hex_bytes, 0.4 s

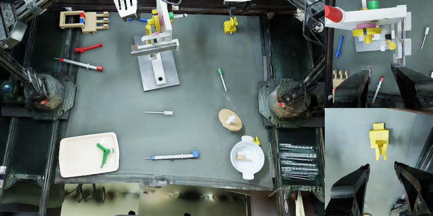R 289 845 628, 0 100 1, 99 -1 15, 39. L -81 628 473, 28 95 9, 17 4 -98, 29. Camera 972, -1 96 27, 100 1 0

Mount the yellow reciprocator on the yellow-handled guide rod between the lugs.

80080080080080080060B82C8938097887BC806908
